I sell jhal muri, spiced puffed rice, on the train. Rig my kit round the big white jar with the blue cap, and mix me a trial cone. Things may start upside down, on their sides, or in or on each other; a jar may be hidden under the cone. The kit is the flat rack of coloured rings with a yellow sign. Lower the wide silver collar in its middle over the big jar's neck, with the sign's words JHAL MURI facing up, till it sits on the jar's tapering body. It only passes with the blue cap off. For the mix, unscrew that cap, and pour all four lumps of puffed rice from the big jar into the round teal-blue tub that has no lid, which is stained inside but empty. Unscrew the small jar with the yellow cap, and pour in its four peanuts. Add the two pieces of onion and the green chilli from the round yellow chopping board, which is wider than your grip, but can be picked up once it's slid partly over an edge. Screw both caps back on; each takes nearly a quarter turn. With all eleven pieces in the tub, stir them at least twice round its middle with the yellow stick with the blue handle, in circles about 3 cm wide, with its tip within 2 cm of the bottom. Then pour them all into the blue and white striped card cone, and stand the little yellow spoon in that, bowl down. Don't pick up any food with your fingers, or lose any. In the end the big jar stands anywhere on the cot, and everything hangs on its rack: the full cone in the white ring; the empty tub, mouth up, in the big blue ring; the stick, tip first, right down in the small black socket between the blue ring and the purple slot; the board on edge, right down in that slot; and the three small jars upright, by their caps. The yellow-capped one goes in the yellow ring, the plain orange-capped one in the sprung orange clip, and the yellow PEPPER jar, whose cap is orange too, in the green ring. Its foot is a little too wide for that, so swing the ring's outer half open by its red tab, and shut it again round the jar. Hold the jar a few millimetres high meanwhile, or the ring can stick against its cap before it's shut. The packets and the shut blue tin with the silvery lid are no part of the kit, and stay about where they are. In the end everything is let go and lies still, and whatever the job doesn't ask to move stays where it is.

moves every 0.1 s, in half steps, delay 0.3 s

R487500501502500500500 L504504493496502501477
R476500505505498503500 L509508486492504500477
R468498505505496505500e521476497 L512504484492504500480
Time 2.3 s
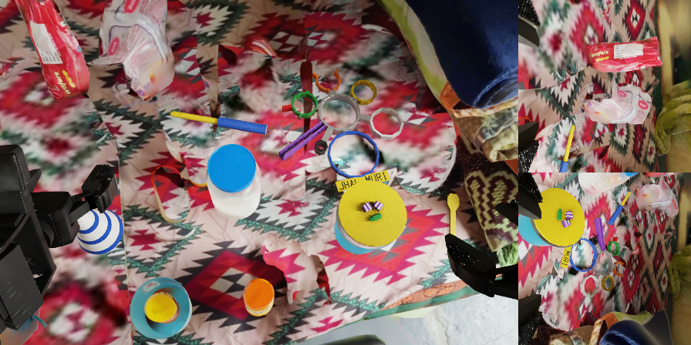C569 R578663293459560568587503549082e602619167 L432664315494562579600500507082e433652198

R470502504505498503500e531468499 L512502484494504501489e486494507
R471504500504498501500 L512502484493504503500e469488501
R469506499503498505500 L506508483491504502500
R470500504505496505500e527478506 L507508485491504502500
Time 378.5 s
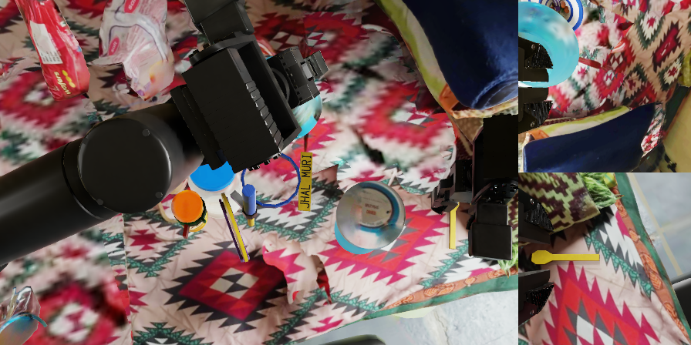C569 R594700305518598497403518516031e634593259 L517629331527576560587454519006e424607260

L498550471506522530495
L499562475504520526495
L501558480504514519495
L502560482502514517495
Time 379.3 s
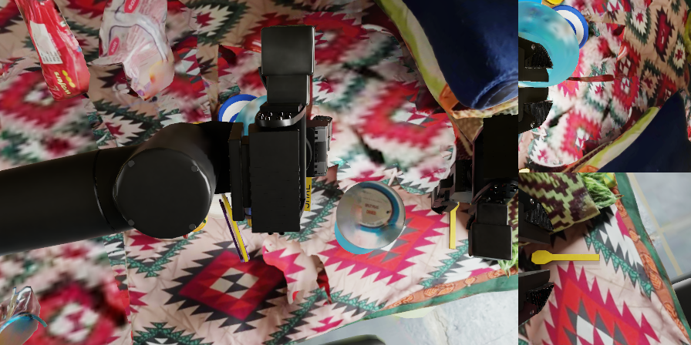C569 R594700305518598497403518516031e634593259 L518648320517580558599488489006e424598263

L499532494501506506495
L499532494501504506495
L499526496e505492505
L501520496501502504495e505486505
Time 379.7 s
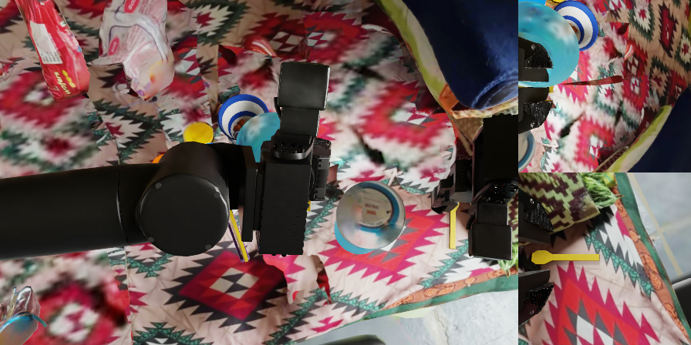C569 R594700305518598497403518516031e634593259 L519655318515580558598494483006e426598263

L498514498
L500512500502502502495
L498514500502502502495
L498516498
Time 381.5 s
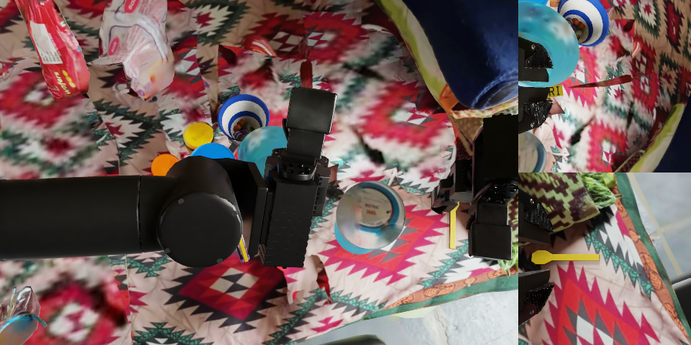C569 R594700305518598497403518516031e634593259 L519664317513580558598499480006e427596264

L496506509
L494506507e502490502
L498508500507500506495e507498504
L499508496516500510495
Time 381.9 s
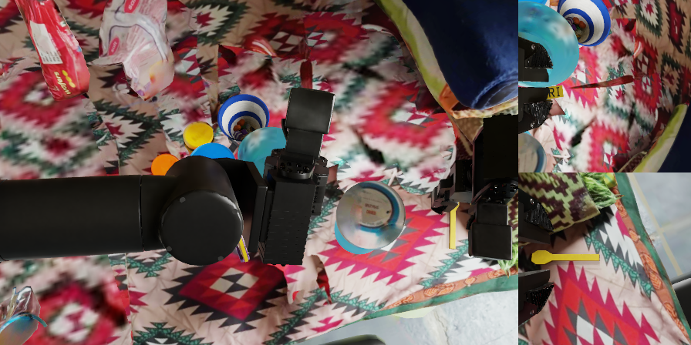C569 R594700305518598497403518516031e634593259 L519665317513581558598499480006e428597265

L504506493511502507495
L502512490507500504495
L503510495511500505495
L504512491509500504495
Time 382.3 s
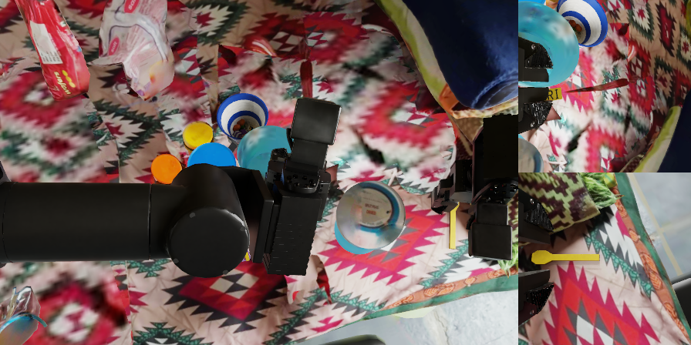C569 R594700305518598497403518516031e634593259 L519667317510577563598504479006e429597265

L502512490505500503495
L502514492505500503495
L502516492505500503495
L501518494
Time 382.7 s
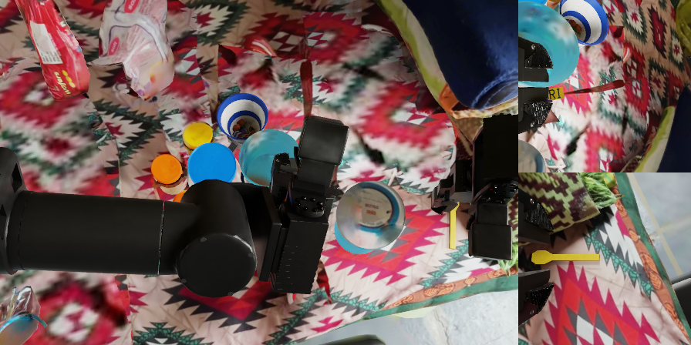C569 R594700305518598497403518516031e634593259 L519668316508573568598508480006e431600265

L500518498e506502501
L500518500e506500501
L498510500
L498510502
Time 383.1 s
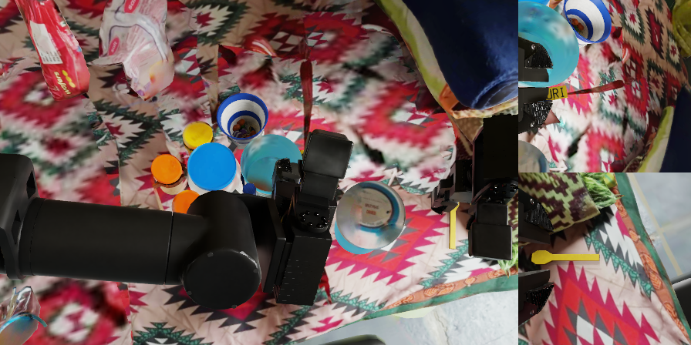C569 R594700305518598497403518516031e634593259 L520671315507571570598509481006e432601265

L499512504
L500516502
L500514498
L500514498
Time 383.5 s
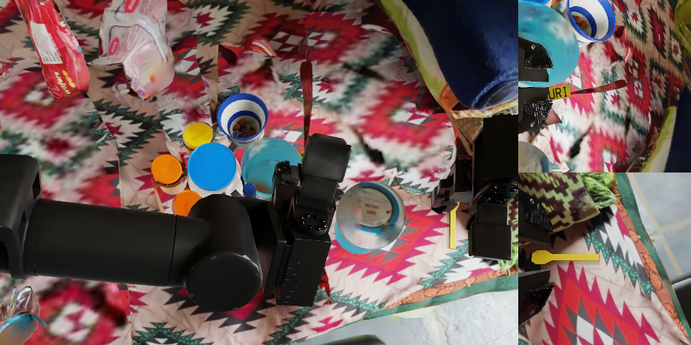C569 R594700305518598497403518516031e634593259 L519673315507571570598510480006e433602265

L500516500
L498518500
L498514500
L498508500
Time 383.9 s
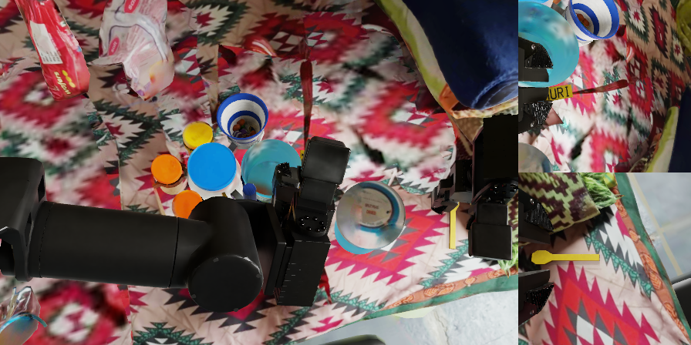C569 R594700305518598497403518516031e634593259 L520675315507571570598510480006e433603265

hold
hold
hold
hold
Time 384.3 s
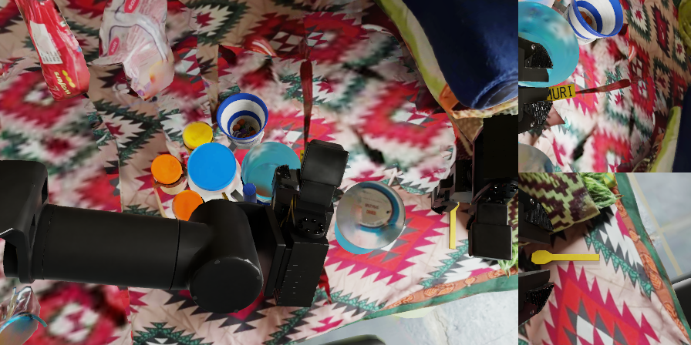C569 R594700305518598497403518516031e634593259 L519677315507571570598510480006e433604265

hold
L500500500500500500514
L500500500500500500512
L500500500500500500510
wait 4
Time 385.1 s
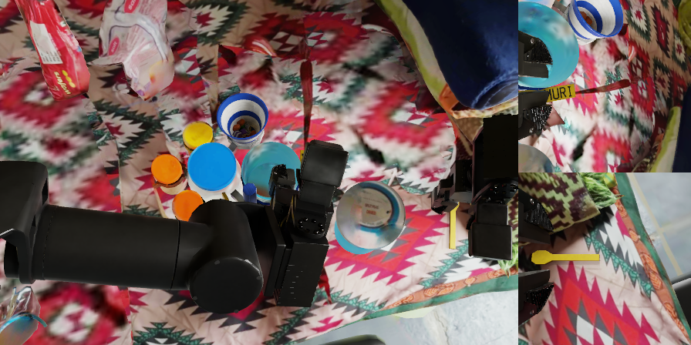C569 R594700305518598497403518516031e634593259 L519677315507571570598510480016e433604265

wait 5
R500500498 L497490493
R501500496 L497480485
R499500496 L498474483
L497472487
R501500496 L495474487
R503500497 L495474487
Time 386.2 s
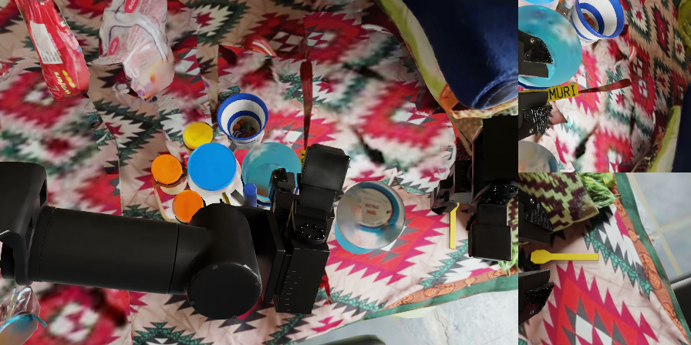C569 R593700305518598497403518516031e634593259 L519675312507571570597510480017e432603265

R503500497 L496480491
L497478495
R501500496 L495472497
R503500497 L495468497
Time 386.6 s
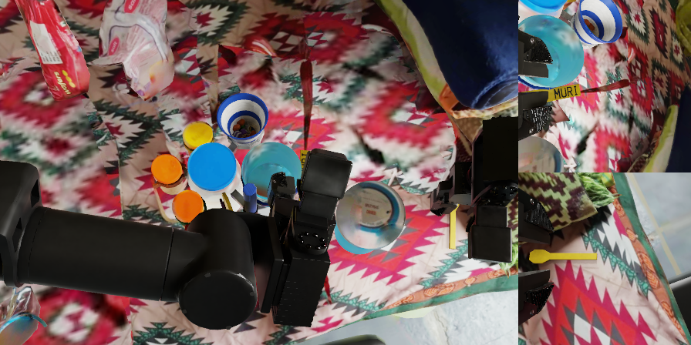C569 R593700304518598497403518516031e634593259 L519670309507571570597510480017e431602265

R503500497 L495468497
R503500497 L495468497
R501502496 L495466497
R503502497 L495470497e496466507
